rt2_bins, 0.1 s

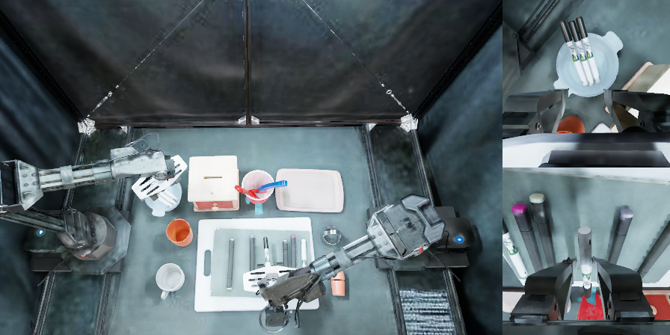R -94 -55 69, 35 2 -93, -4 100 1, 13. L 122 250 150, 17 22 -96, 66 -75 -5, 42. Camera -239 -4 1061, 42 -1 -91, -1 -100 0

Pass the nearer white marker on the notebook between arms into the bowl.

0 132 139 133 133 124 132 255 123 123 130 126 131 121 84
